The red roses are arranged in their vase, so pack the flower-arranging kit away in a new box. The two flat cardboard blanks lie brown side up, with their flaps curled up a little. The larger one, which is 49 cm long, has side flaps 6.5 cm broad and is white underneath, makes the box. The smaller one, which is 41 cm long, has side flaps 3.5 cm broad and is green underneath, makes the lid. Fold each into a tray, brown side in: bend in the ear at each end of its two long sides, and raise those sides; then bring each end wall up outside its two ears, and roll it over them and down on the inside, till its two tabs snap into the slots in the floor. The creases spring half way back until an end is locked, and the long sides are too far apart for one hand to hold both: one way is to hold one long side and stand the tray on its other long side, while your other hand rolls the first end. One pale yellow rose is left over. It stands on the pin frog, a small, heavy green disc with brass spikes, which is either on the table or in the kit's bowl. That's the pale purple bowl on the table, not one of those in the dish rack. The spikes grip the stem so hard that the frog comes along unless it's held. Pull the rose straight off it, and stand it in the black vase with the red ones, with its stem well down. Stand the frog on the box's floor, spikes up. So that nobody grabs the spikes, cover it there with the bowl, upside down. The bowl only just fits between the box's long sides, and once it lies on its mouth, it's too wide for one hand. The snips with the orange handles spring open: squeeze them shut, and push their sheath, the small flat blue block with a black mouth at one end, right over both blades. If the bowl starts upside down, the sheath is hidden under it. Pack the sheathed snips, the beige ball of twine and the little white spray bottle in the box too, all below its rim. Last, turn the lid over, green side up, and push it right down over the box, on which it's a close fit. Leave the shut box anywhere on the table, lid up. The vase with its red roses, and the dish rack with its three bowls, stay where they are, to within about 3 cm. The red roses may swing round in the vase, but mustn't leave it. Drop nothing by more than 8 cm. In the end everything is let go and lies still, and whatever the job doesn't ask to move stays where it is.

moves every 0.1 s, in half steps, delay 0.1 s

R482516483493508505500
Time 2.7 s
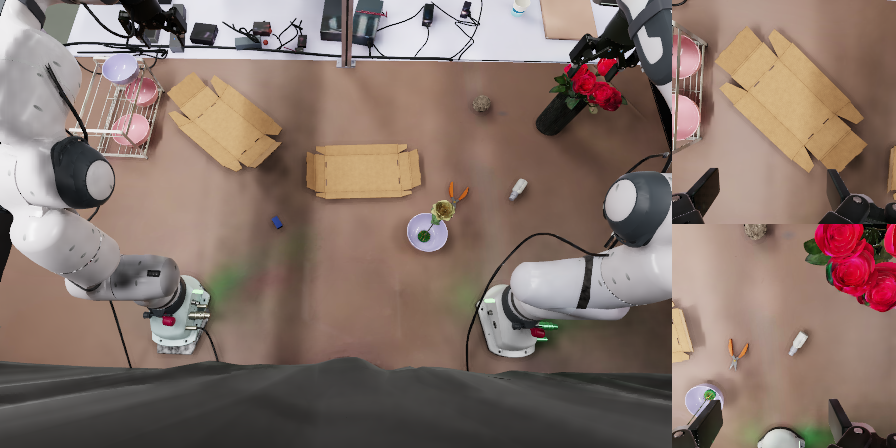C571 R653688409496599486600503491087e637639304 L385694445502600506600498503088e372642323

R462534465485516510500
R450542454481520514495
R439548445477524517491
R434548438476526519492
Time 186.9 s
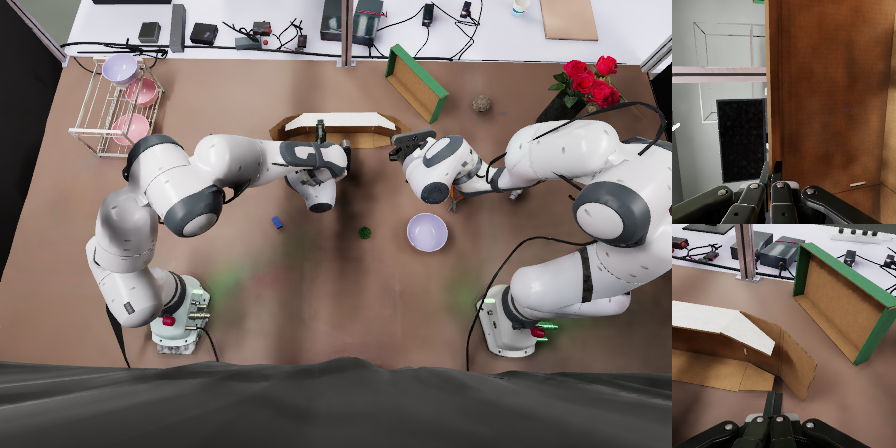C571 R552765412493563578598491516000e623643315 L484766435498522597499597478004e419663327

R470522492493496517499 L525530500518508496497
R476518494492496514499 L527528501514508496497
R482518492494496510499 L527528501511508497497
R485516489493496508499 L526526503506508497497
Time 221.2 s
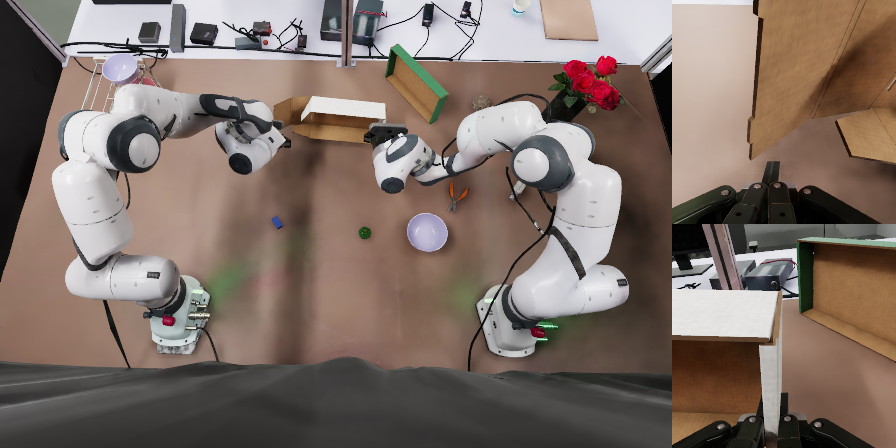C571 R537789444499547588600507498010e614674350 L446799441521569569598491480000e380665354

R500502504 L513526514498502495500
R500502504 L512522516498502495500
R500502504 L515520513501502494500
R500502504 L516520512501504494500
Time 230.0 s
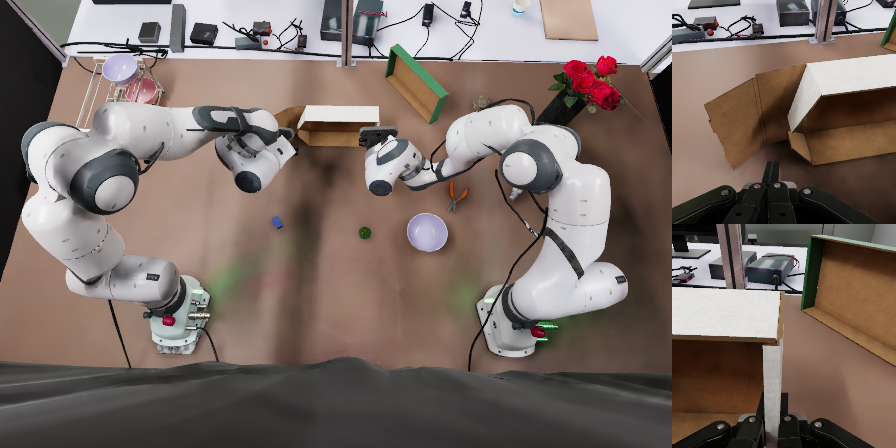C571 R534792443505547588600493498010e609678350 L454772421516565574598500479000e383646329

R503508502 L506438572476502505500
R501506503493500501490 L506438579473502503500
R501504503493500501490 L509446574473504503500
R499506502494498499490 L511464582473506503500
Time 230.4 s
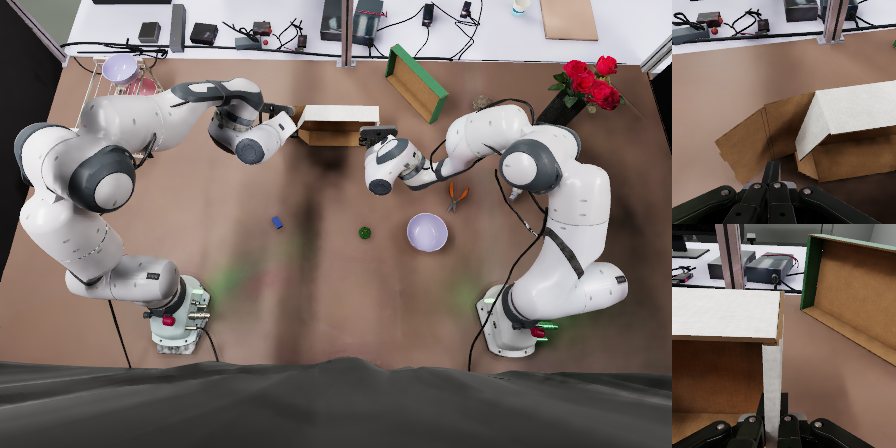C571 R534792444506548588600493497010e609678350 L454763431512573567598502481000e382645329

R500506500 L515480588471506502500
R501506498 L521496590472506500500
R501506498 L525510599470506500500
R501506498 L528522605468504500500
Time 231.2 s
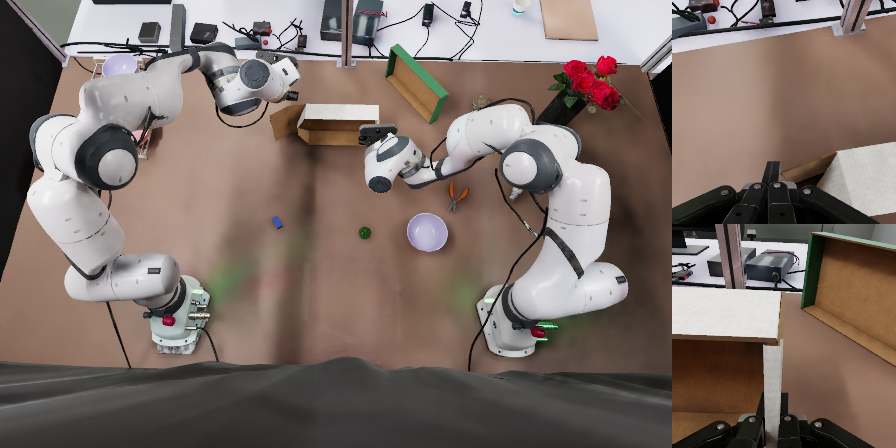C571 R534792444505549587600493498010e609678350 L453756454505588548598505480000e378653342

R500506496 L528562573476504494500
R500506496 L527584545482504492500
R500506496 L523600520486504492500
R501506494 L521606507490504494500e519554543
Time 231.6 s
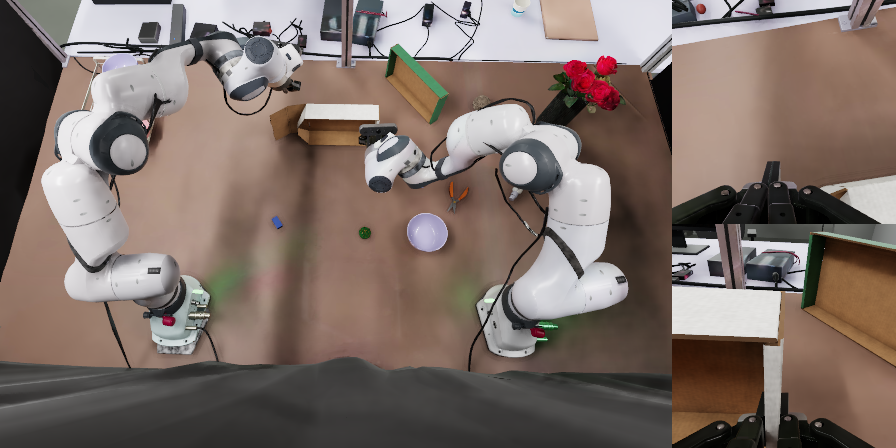C571 R534792444505549587600493498010e609678351 L454762463505592540598503480000e378662352

R501506494 L517578510493504496500e520540530
R500506496 L516548516497504496500
R501506494 L516522493498504495500
R501506494 L514506471499502493500
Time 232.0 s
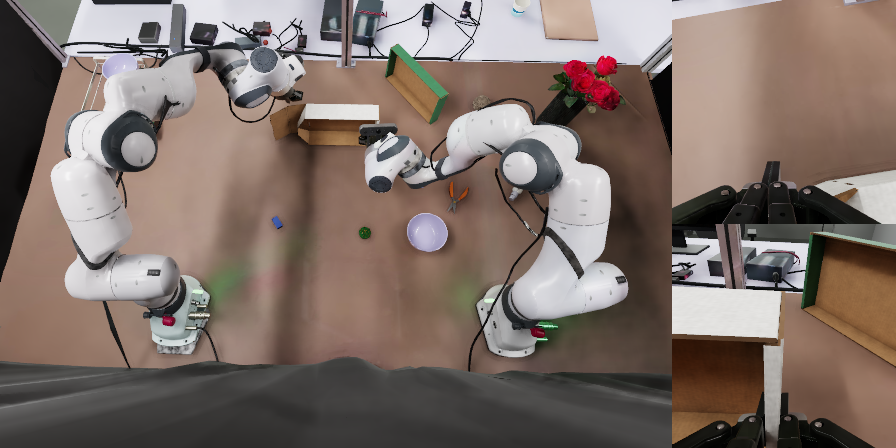C571 R534792444505549587600493498010e609678351 L455772461505593537598503479000e380666355

R500506496 L510502449501502494500
R501506494 L506498428503502495500
R500506496 L498496442
R501506494 L497494443506500497500
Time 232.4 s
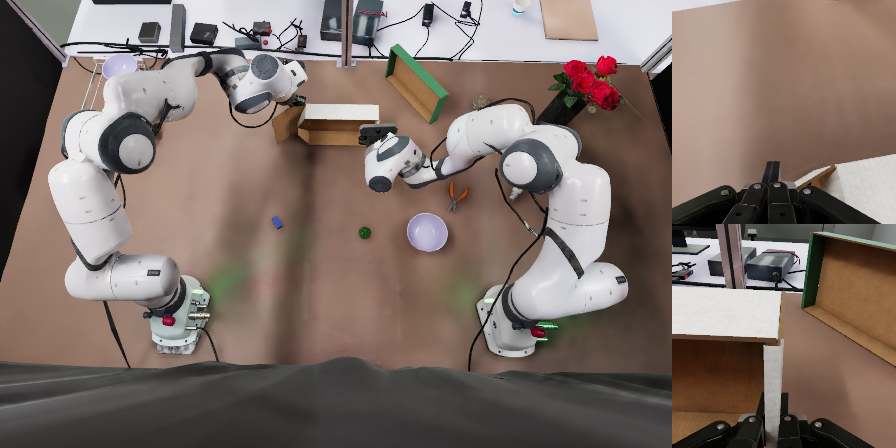C571 R534792444505549587600493498010e609678351 L458772455507592537598501478000e380663353

R501506494 L499498449509500496500
R501506494 L500502452512500495500
R501506494 L500506463508500498500
R501506494 L505506466508502498500
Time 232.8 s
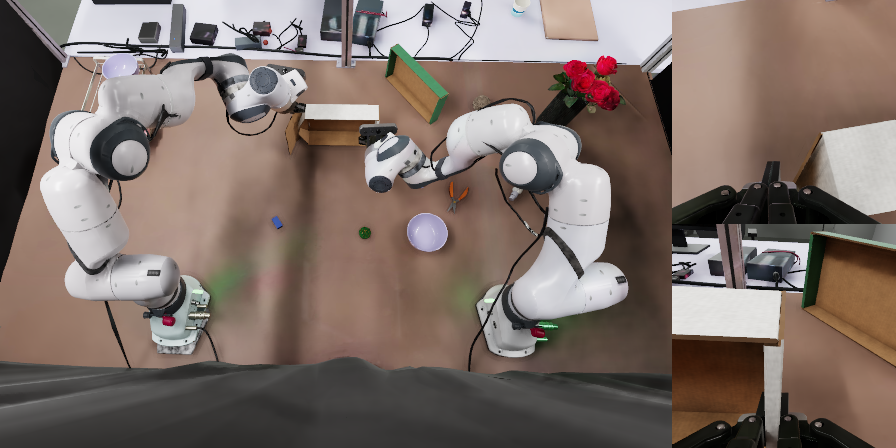C571 R534792444505549587600493498010e609678351 L458770448508591542598501479000e380658348

R501506494 L511506472509502496500
R501506494 L514506476510502494500
R501506494 L514506478508502493500
R501506494 L513504480507502495500
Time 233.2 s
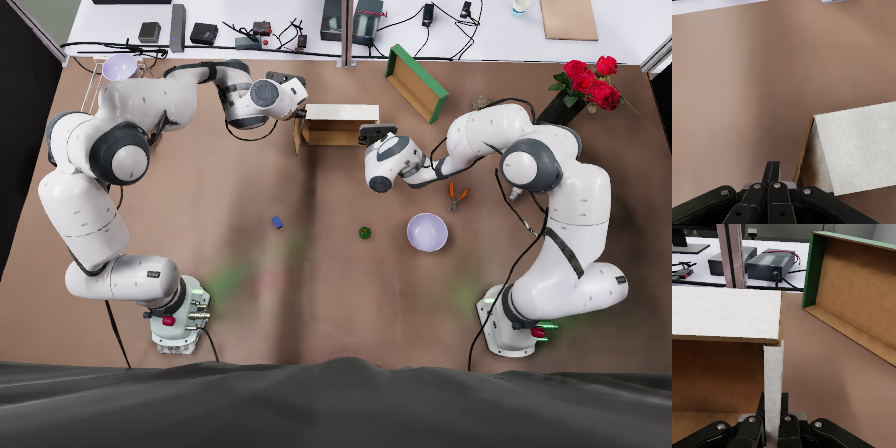C571 R534792444505549587600493498010e609678351 L459771444508588546598502479000e382656345

R501504494 L512502482507502495500
R501504494 L514500483509502496500
R501506494 L512500486507502495500
R501504494 L509500491
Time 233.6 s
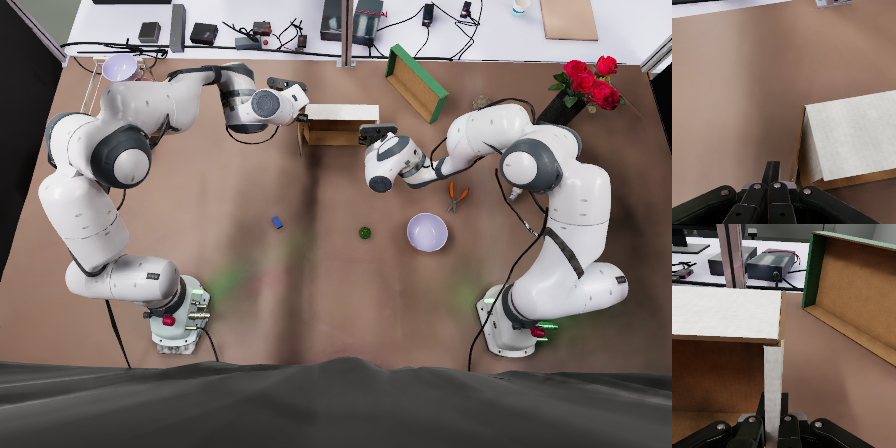C571 R534792444505549587600493498010e609678351 L461771442509586550598502479000e383655343

R500504496 L506500497
R501504494
R501504494
R501504494
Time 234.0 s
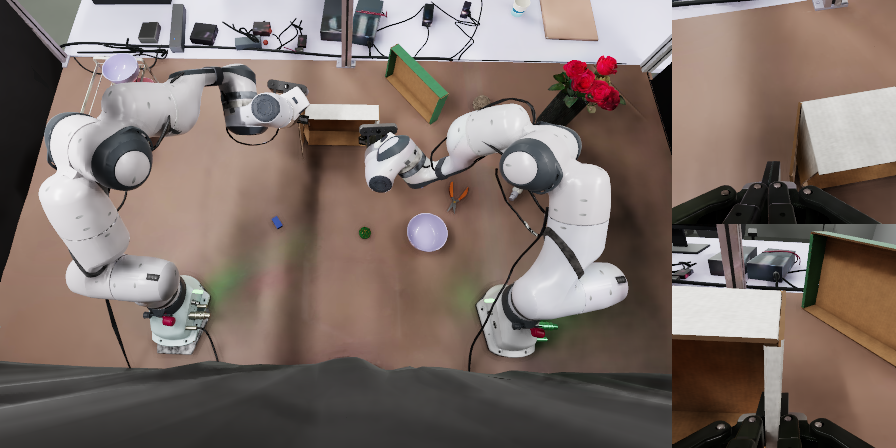C571 R534792444505550587600493498010e609678351 L461771441510586551598501479000e384654342

R501504494
R501504494
R501504494
R501504494
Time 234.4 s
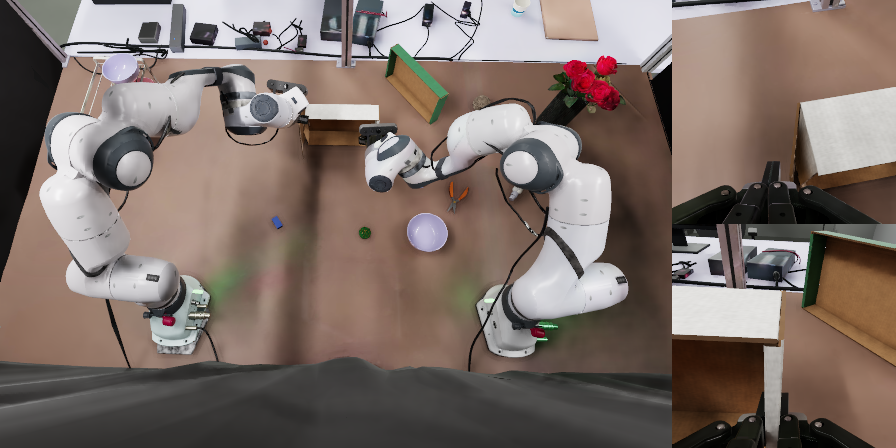C571 R534792444505550587600493498010e610678351 L461771441511585551598500478000e384654342

R501506494
R501506494
R501504494
R501504494
R501504494 L501500489507500499514
R501504494 L502500480515500497500
R501504494 L504500472521500496507
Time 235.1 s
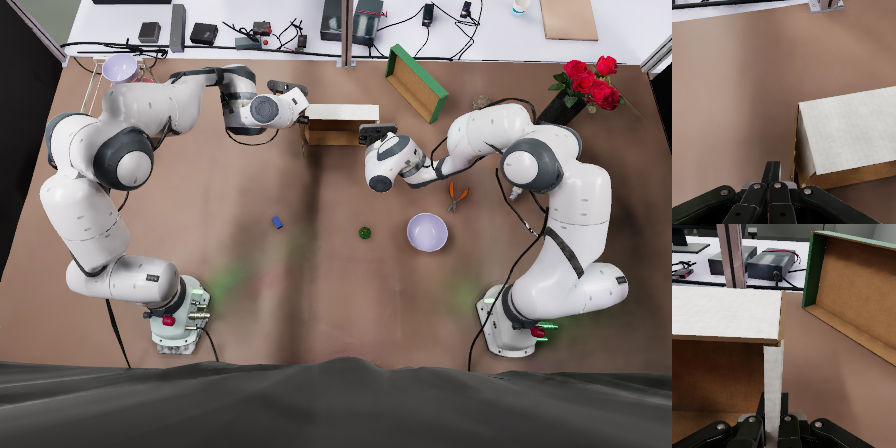C571 R534792444505550587600493498010e610678351 L462771441512584553597500478007e385654342

R500504496 L503500465522500494494
R500504496 L498502458526500494510
R500504496 L494500467524498495515
R500504496 L488502459531498494516
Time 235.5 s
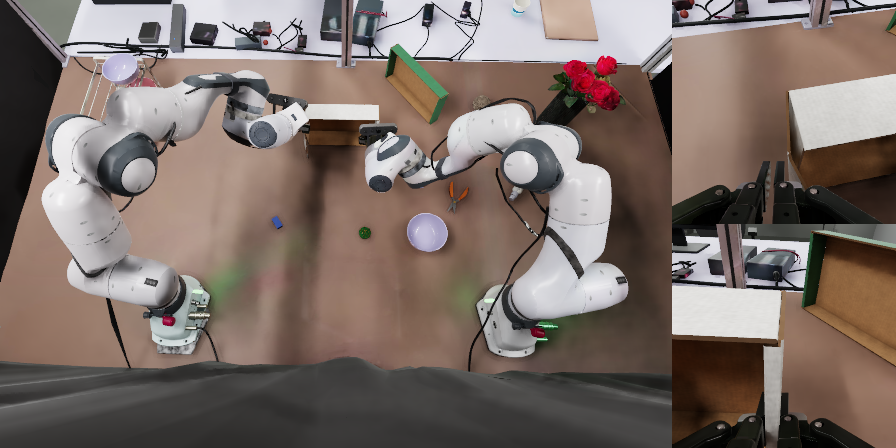C571 R534792444505550587600493498010e610678351 L463772436515576563597500477013e387652339

R500504496 L503508465530498496523
R500504496 L521514471527496497518
R500504496 L544518495519496499525
R500504496 L559518517512498500511
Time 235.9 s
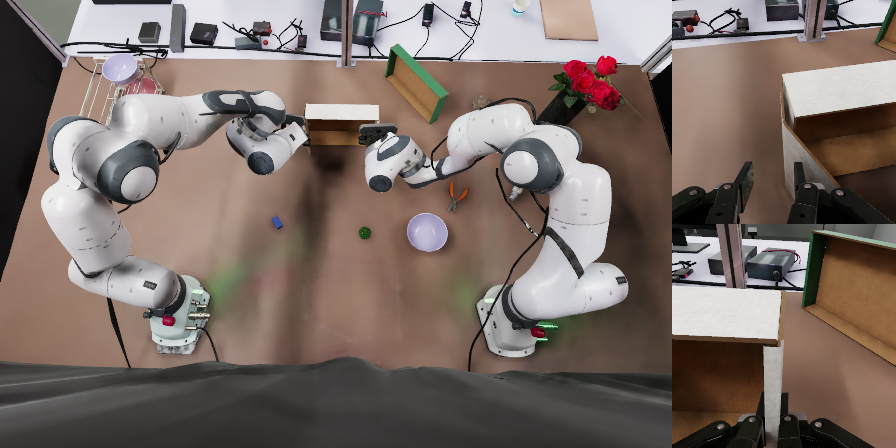C571 R534792444505550587600493498010e610678351 L464775430518567572597499477039e390651336

R500504496 L553534544506498501510
R500504496 L544552564
R500504496 L531572575
R500504496 L523584577
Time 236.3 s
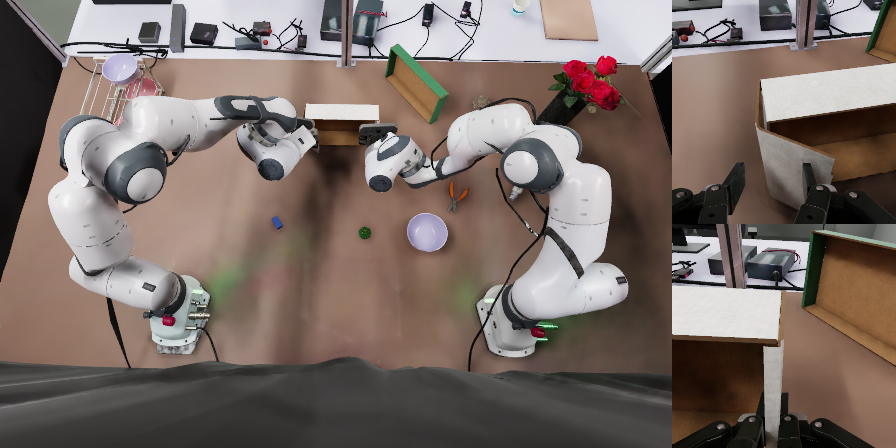C571 R534792444505550586600493498010e610678351 L470776431518565574597500477051e393654338

R500504496 L517572564
R500504496 L510566560501498503491
R500504496 L505556556502498501491
R500504496 L502548554503498502491
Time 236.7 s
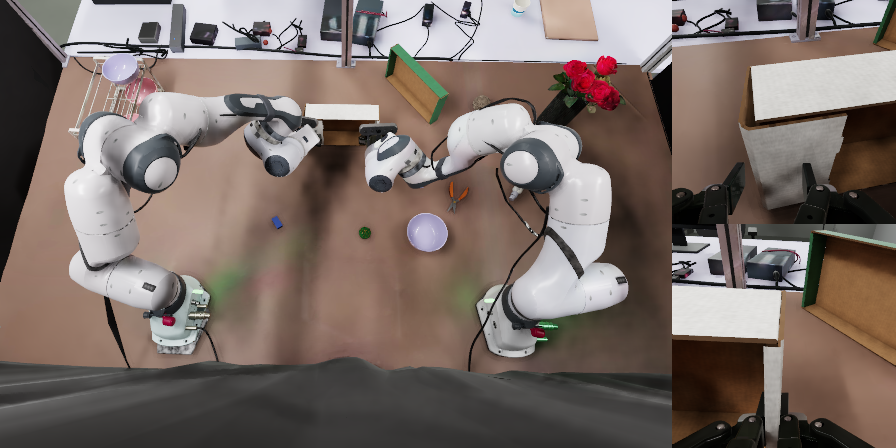C571 R534792444505550586600493498010e610678351 L472784437518565574597500477047e395660345

R500504496 L499542550
R500504496 L499534547507490499491
R500504496 L498526545513482498492
R500504496 L497520546520474497484
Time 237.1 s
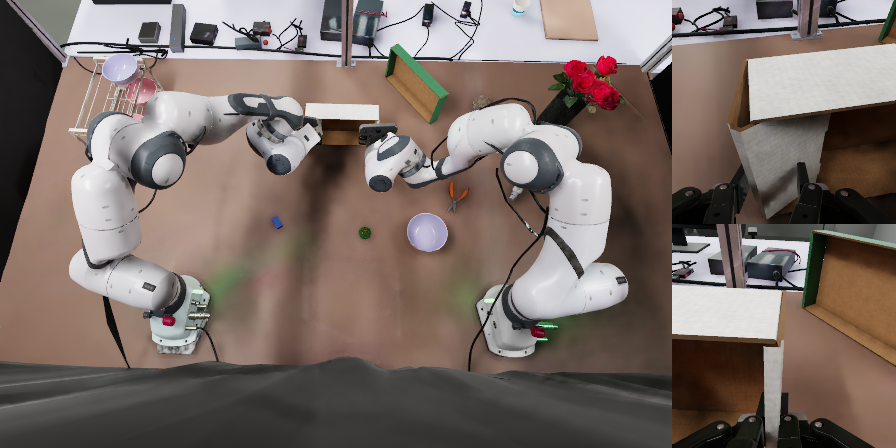C571 R534792444505550586600493498010e610678351 L472788441517564575598500478038e396664348

R502504497 L496520544522470498492
R502504497 L493516542522472498488
R502504497 L487516539521474500500
R502504497 L488514534514480499500
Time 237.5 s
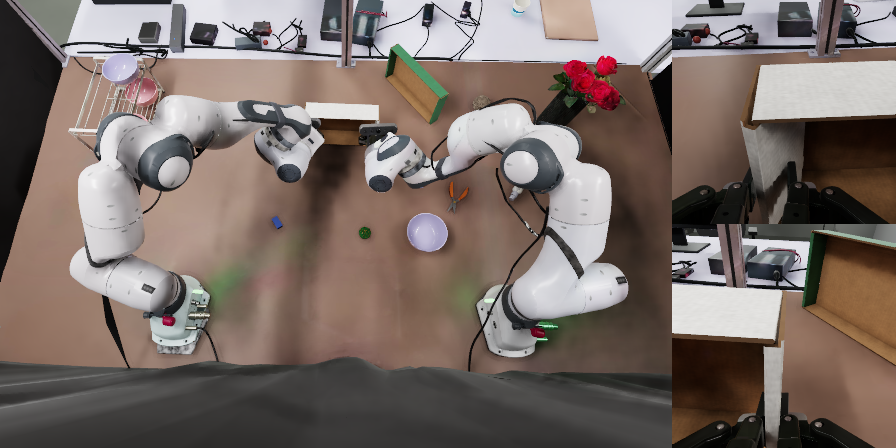C571 R534792444505550586600493498010e610678351 L471788444509556582599500489024e399666349

R502504497 L489514528509486500478
R502504497 L488514525504490500478
R502504497 L487514523503492502479
R500504496 L491516520502492501490
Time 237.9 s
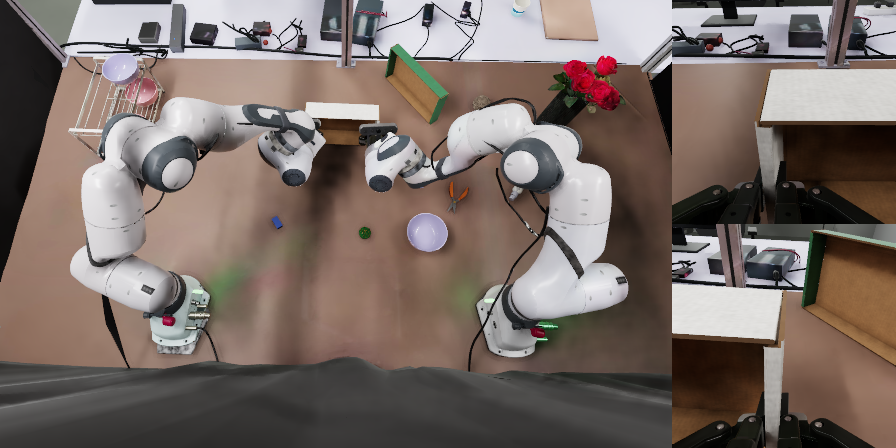C571 R534792444505550586600493498010e610678351 L471788445505553585600500493011e401667349

R500504496 L491516520502492501490
R500504496 L491516520502492501490
R500504496 L491516520502492501490
R500504496 L491516520502492501490
R500504496 L493516521502492501490
R500504496 L492516518500494500490
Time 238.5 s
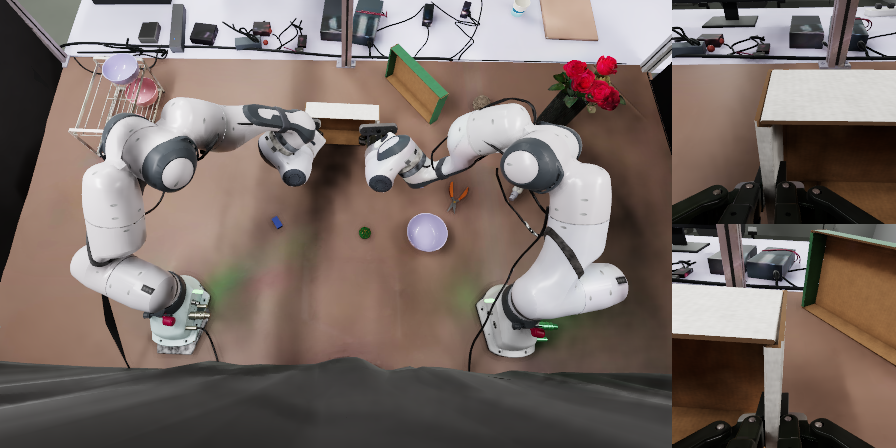C571 R534792444505550586600493498010e610678351 L471788446505552585600500494010e401667349

R500504496 L494516515
R500504496 L492516514
R500504496 L492516514
R500504496 L492516514
R500504496 L493516512
R500504496 L493516512
R500504496 L491516511
R500504496 L491516511
R500504496 L491516511
R500504496 L491516511
R500502496 L494504506500498500517
R499502497 L497494501500500500517
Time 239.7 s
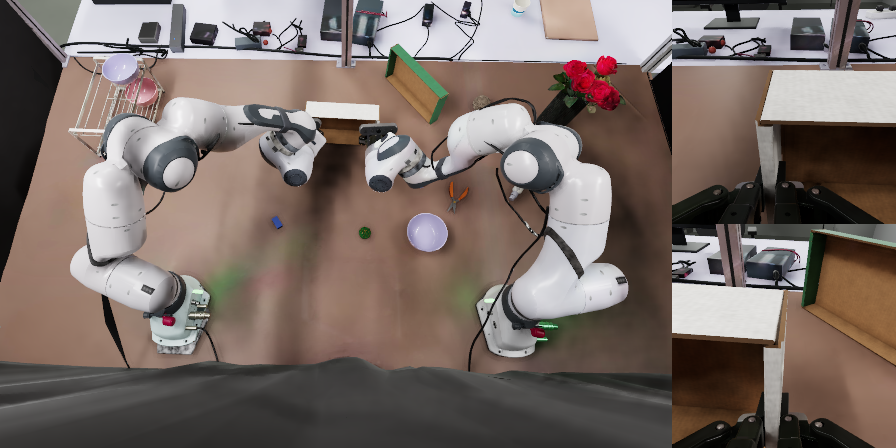C571 R534792444505550586600493498010e610678351 L471788447504551586600500495010e401668349

L495480476500500500517
R499500497 L495464447497502501507
R500500500 L495450419
L490450423
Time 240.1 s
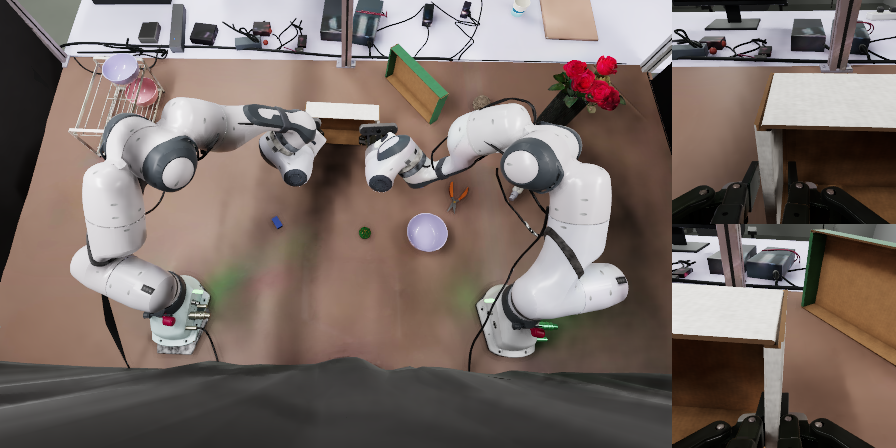C571 R534792444505550586600493498010e610678351 L471787446504551586600500495027e400667348

L469436421495496504500
L452428423493492508500
R499500502 L440420418491490511500
L450432433493494512500
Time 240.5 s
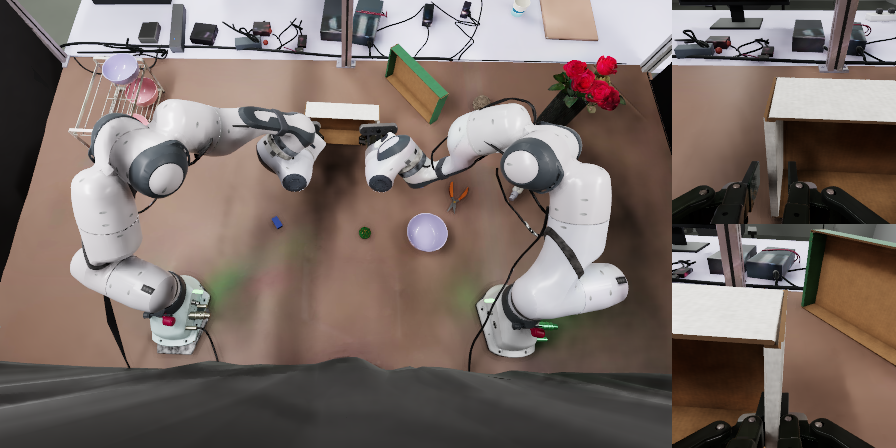C571 R534792444505550586600493498010e610678351 L470781438503553585600500497027e399660343

R501492494490500501490 L444430432489494515505
R501484487481500501490 L437432433484492516505
R502476480471498502490 L430430429480490519505
R502476480476498502490 L444442441485496515500
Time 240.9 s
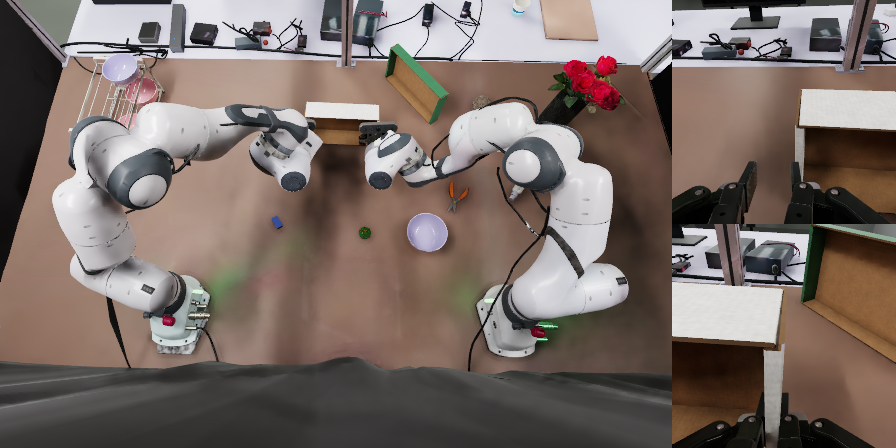C571 R534792444506555583600493498010e611678351 L463772431494557582600505503032e395652335

R504468477477498501490 L457448425482496513500
R505462471477498501490 L463460406479496513500
R505456466474498501490 L468462390476494514500
R507454463474498501490 L479468383477496512505
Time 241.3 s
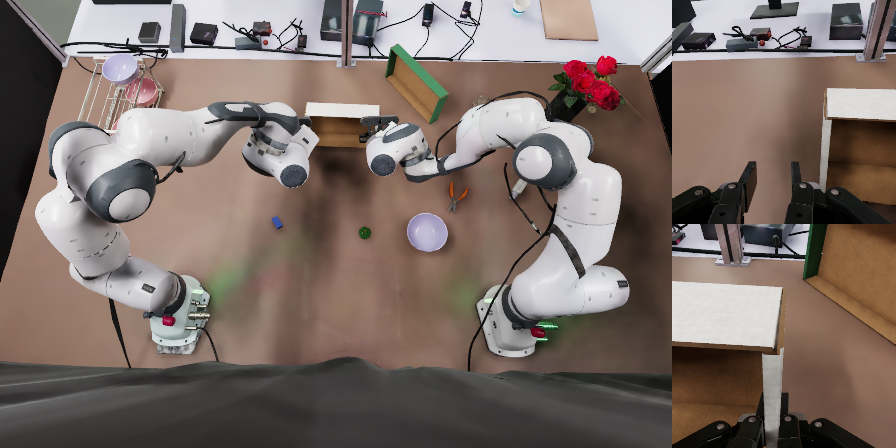C571 R534791441504568573600494500010e616676351 L458766423487563576599511509032e392647326

R512456463475498500490 L485472379479496513505
R517458461475498500490 L488478379481496514505
R516458472485500498490 L487484408486498513500
R517460473487500499490 L492486408485498510500
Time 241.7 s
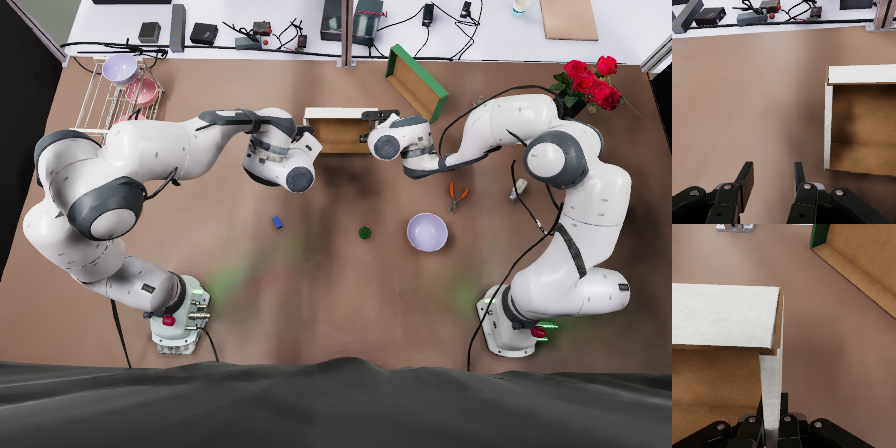C571 R534790436502580560600495503010e620674351 L458764409481571568598516511037e391643319

R518460469484502500490 L492490404483498509500
R519460462479502500490 L495490394481496510500
R517458473487504499490 L492486415486500508500
R519458474487504499490 L494482412486500508505
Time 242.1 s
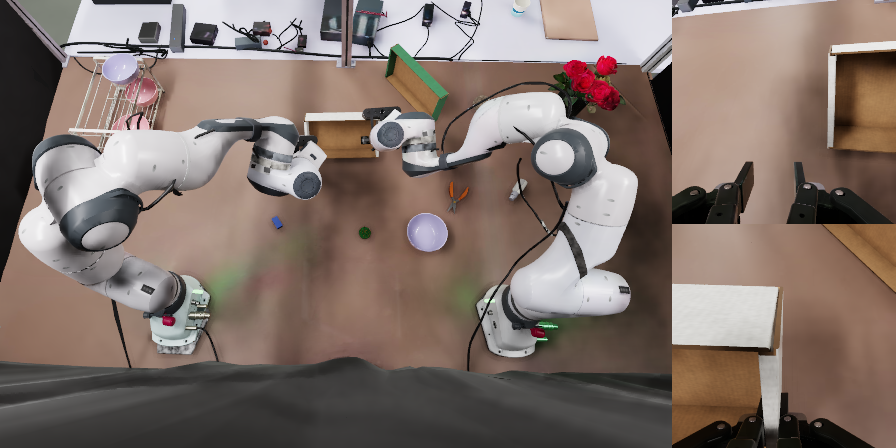C571 R534790431501588548600496505010e623673351 L460765397477576561597519513037e391642314

R519458470485504498490 L493484407484500507505
R520458465480504498490 L494484396482500508505
R521460475488506498490 L492482415487502507500
R524464474487506495490 L493482414485502506500
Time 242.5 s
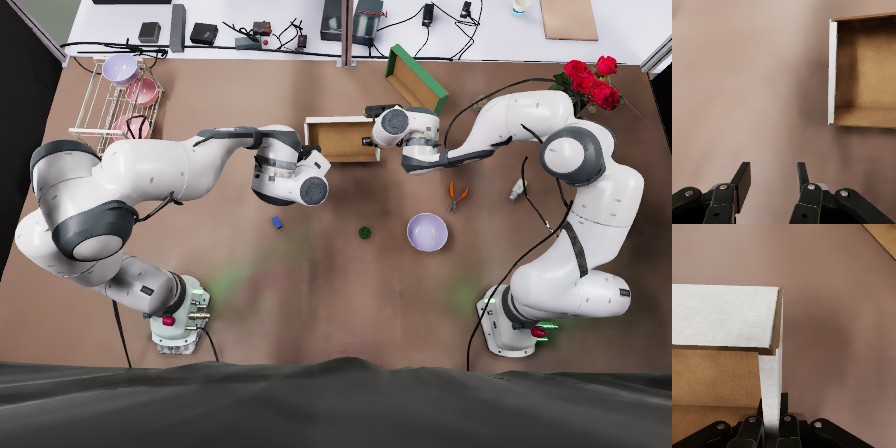C571 R534789426498593537600499507010e627672351 L461765385474580554597522514042e391641311

R525470468482506495490 L494486409484502505500
R524474461478506494490 L498488398482502504500
R518474471485506494490 L494486421486502504500
R518480469482506495490 L510492425485504503506
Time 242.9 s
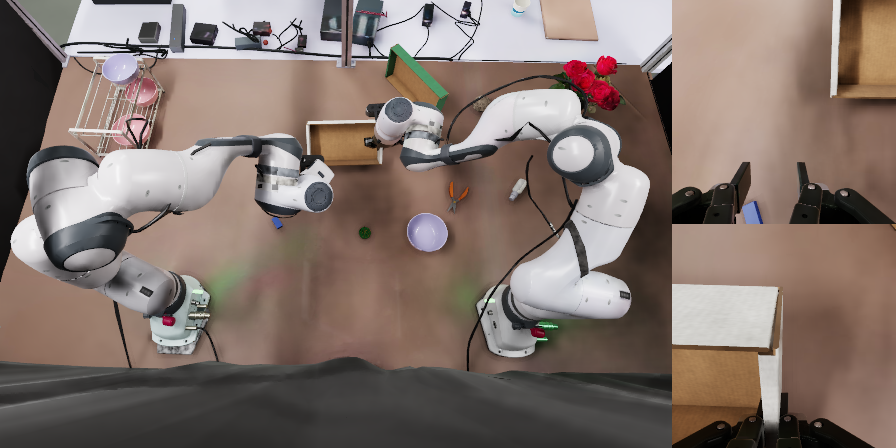C571 R536788421498597525600500508010e629672351 L463765373473584546596524514042e390640307

R516488463480506495490 L524500429481502501506
R516492459474506497490 L539508423478502499505
R516492459471506498490 L559518435476504498500
R516492459470506497490 L578528447474504497500
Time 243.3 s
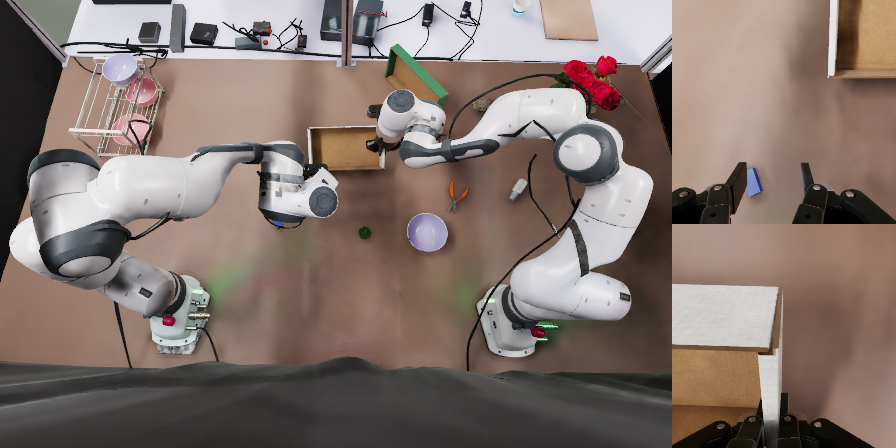C571 R538788415498599512600501508010e632672351 L466765363473588540596523513048e391640306

R515492460470506497490 L589540456472504496500
R509490475480506495490 L570538468476504498500
R506492476480506495490e498506503 L574544470474504497505
R508492470477506496490 L579542469473504494505
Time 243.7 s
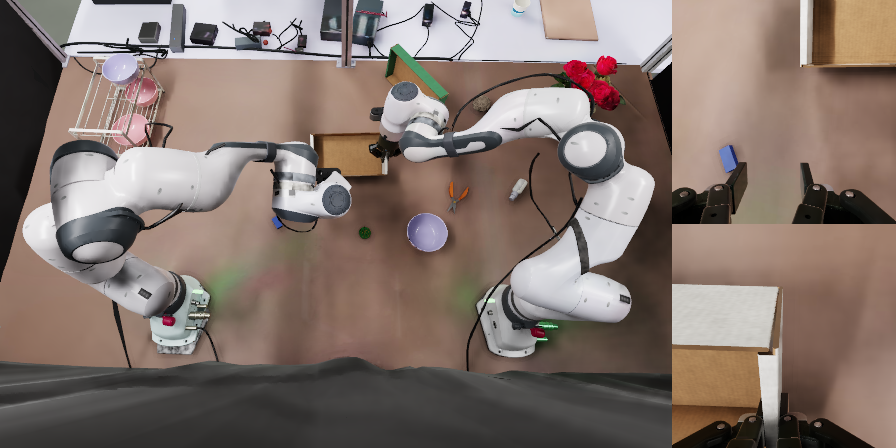C571 R539789409497600497600503509010e635675353 L477769359476591533597522511048e396643312

R509494464473506494490 L590542466474504493505
R509490475481506494490 L573530468478506494500
R510496474479504493490 L578532468479506493500
R510500469476504494490 L581534465477508492500
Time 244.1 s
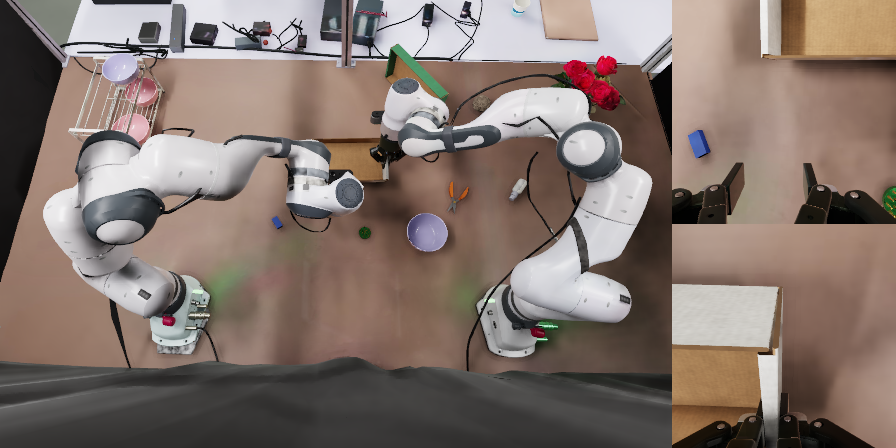C571 R540790403496599484599505509010e636677354 L487775357479595525598519509052e401648321

R513504461471504495490 L593536465475508488500
R508502473478506494490 L577528470478508490500
R509502471478506494490 L582532468477508487505
R511504467474506493490 L588534467477508485505
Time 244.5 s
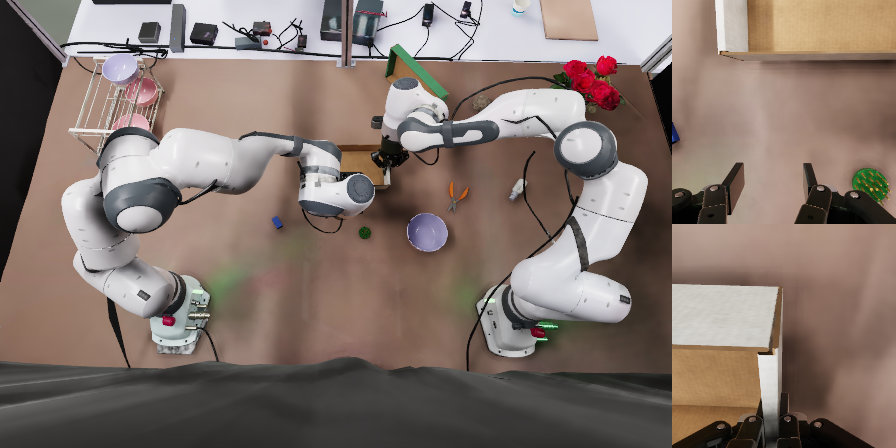C571 R541793398496596471599507509010e636681356 L496779354483597517598516507053e406653327

R514504459470504492490 L598538463476510482505e542546531
R509500471479504493490 L579528469481510485500e536536522
R506500485488504493490 L578528471481510485500
R505498496495506493490 L575526473483510486500
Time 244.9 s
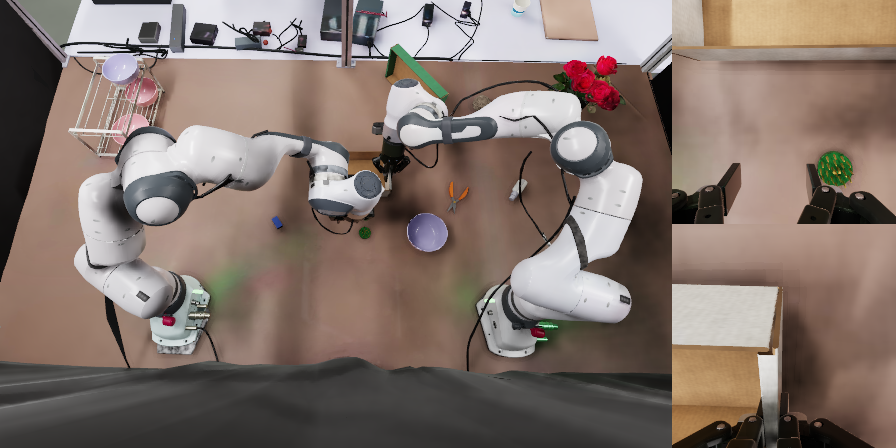C571 R542795393495591459599509508010e637686358 L506785351489599510599510504057e411659332

R505494498499506490490 L575522476484510484500
R507492499500506488490 L570520477485508485500
R508492502500504488490 L562518480485508487500
R508492502501504489490 L553514479488508489500
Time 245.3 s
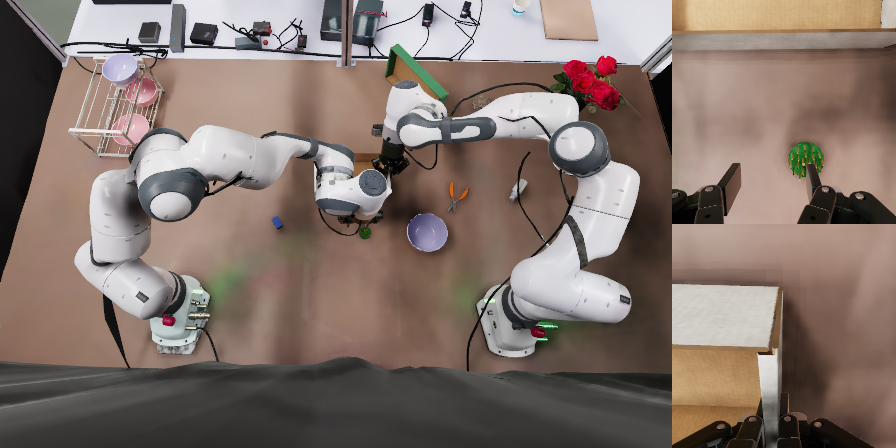C571 R542797392494590458599510508010e637688359 L514788349495600505600505502057e414664335

R508498502501504489490 L539506483490508490500
R508502502501504489490 L529500484493506492500
R510506503501504489490 L522496485494506494500
R509510505502504488490 L518494487494506494500
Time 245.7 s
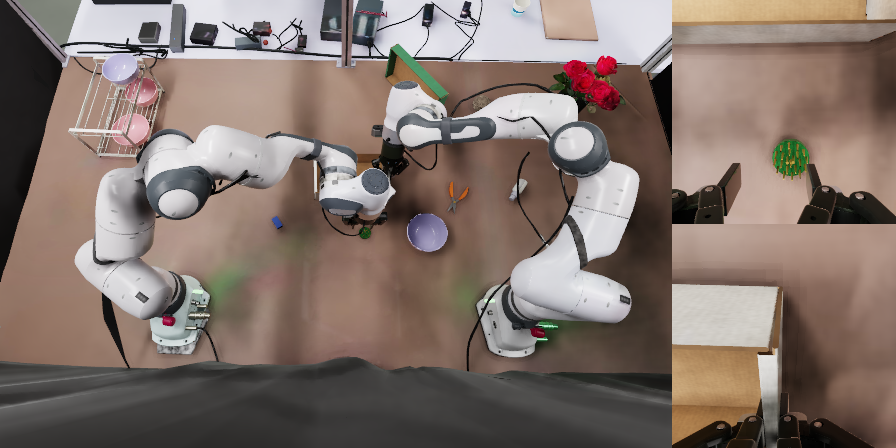C571 R541797392494590457599511508010e637688359 L518791348497600502600503501057e416667336

R510514506502504488490 L518492487494506494500
R510518506502504488490 L517494486496506495500
R510518506502504488490 L515496490496506495500
R510518506502504488490 L509498491
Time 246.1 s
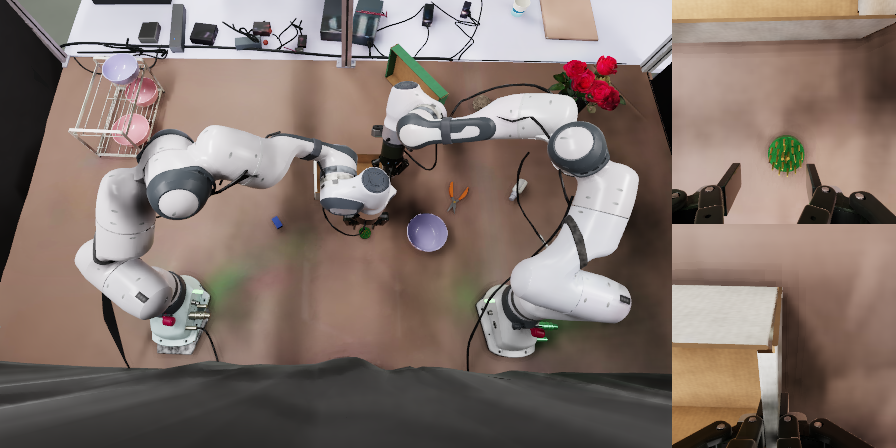C571 R541798392494590457599511508010e637689360 L519790347499600500600501499057e416667336

R511516504502504488490 L505500496
R510514503503504486490
R510514503505504487490e479490497
R510514503505504487490
